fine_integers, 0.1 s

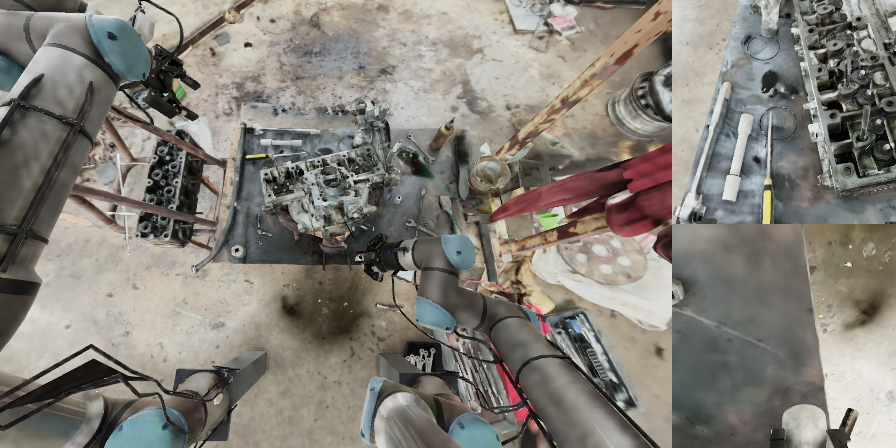R 391 -122 43, 9 57 -82, -99 16 0, 25. L 710 297 306, 7 -48 -88, -99 -13 0, 87. Camera 256 -36 792, 31 -1 -95, 2 -100 2
39109,-12188,4320,-17032,19968,5401,2478,71033,29693,30594,20787,-18198,5363,8736

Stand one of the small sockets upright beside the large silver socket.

36608,-10293,9906,-14912,21305,4735,4,71037,29689,30588,20789,-18207,5386,8756
